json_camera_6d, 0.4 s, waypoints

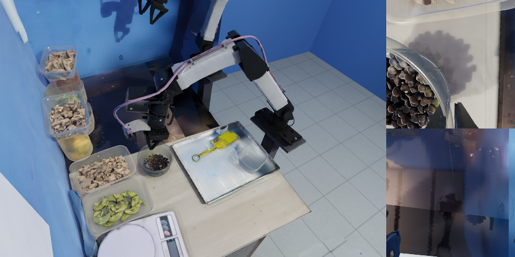R -180 -442 967, -44 77 47, -54 -64 54, 90. L -142 58 838, -26 78 57, -38 -62 68, 5. Camera 736, 5 -68 -74
{"right": {"position": [-0.180, -0.442, 0.967], "rotation": [-0.719, 0.019, -0.695, -0.541, -0.642, 0.543], "gripper": 0.090}, "left": {"position": [-0.142, 0.058, 0.838], "rotation": [-0.888, 0.040, -0.457, -0.381, -0.621, 0.685], "gripper": 0.005}}

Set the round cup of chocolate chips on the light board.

{"right": {"position": [-0.180, -0.442, 0.967], "rotation": [-0.719, 0.019, -0.695, -0.541, -0.642, 0.543], "gripper": 0.090}, "left": {"position": [-0.140, 0.077, 0.855], "rotation": [-0.891, 0.071, -0.448, -0.397, -0.600, 0.694], "gripper": 0.001}}
